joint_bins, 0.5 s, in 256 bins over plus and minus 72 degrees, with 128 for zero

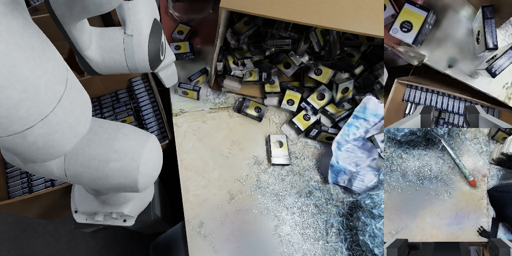R joints -1 -37 0 -160 -1 120 44, 322 -186 292, -4 -1 -100, 1 -100 1, 78. L joints 70 -1 -2 -168 -15 172 102, 115 508 99, 7 7 -100, 44 -90 -3, 30. Camera 153 12 749, 6 41 -91, 99 -14 0

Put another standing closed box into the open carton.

128 128 128 128 128 128 128 255 114 131 114 137 116 129 106 98
